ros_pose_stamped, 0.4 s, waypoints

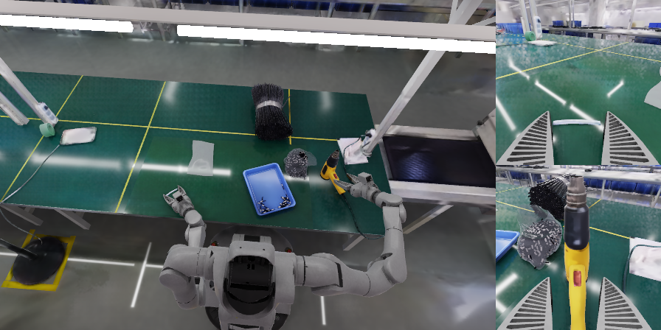R 593 -476 126, 71 41 -58, 50 -87 0, 77. L 486 484 15, 67 62 -40, 68 -73 0, 83. Camera -175 7 1374, 55 3 -84, 8 -100 1
right_pose: {position: {x: 0.5928, y: -0.4759, z: 0.1263}, orientation: {x: -0.858, y: -0.229, z: -0.444, w: 0.120}}
right_gripper: {position: 0.0774}
left_pose: {position: {x: 0.4861, y: 0.4836, z: 0.0146}, orientation: {x: -0.779, y: -0.308, z: -0.508, w: 0.200}}
left_gripper: {position: 0.0834}

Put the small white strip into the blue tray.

right_pose: {position: {x: 0.5928, y: -0.4760, z: 0.1262}, orientation: {x: -0.858, y: -0.229, z: -0.444, w: 0.120}}
right_gripper: {position: 0.0779}
left_pose: {position: {x: 0.4871, y: 0.4841, z: 0.0147}, orientation: {x: -0.779, y: -0.306, z: -0.509, w: 0.200}}
left_gripper: {position: 0.0734}
